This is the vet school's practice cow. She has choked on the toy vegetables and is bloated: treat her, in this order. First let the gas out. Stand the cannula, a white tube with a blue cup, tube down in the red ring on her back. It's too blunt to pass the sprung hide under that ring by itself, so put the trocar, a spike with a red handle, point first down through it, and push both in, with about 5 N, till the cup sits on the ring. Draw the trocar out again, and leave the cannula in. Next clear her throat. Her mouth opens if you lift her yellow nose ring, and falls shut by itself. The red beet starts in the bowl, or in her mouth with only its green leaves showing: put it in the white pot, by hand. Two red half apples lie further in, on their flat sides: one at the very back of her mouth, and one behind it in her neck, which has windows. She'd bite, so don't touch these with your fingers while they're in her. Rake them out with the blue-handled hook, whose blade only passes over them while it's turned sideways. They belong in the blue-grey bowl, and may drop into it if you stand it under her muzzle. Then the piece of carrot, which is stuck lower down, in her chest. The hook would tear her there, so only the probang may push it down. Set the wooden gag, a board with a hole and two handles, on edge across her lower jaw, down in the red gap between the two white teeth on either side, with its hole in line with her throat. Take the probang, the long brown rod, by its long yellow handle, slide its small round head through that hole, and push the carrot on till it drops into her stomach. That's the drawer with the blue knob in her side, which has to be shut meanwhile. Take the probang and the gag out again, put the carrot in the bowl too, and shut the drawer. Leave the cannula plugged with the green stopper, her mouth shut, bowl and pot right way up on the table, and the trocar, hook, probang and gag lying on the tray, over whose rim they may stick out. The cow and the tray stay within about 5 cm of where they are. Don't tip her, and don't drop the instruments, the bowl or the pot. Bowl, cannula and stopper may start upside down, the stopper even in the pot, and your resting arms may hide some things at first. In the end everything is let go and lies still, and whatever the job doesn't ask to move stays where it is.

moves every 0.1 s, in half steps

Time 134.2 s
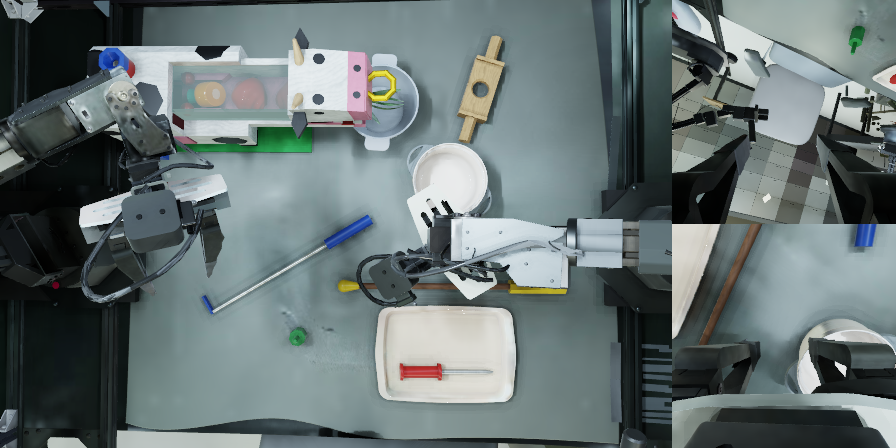C587 R530690249507600500551497414040 L443646236506552415591533527058

R567486502 L541492543516482504500
R578484503 L549490553517478504500
R553486503 L535490540514484501500
R555488501 L540488545516482502500
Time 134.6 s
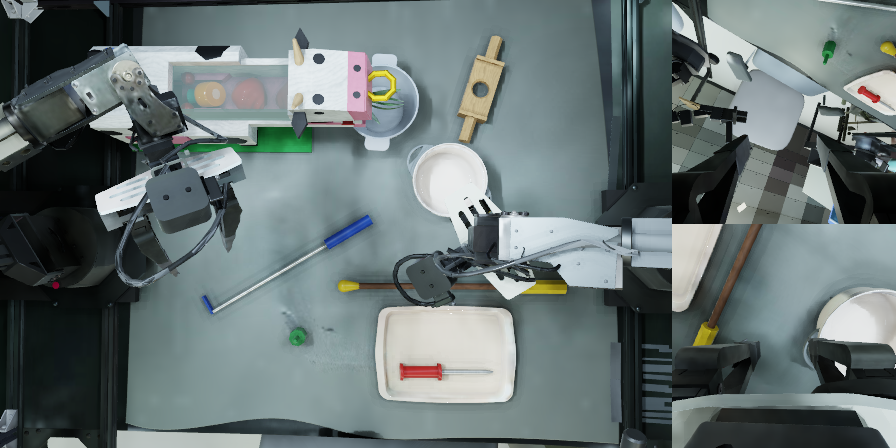C587 R542689249506600500551497414040 L450646242512559420586535538058

R566490500 L549488553520478503500
R562490501 L547488553518478502500
R551490500 L550486558520476503500
R545490501 L554486563522474503500
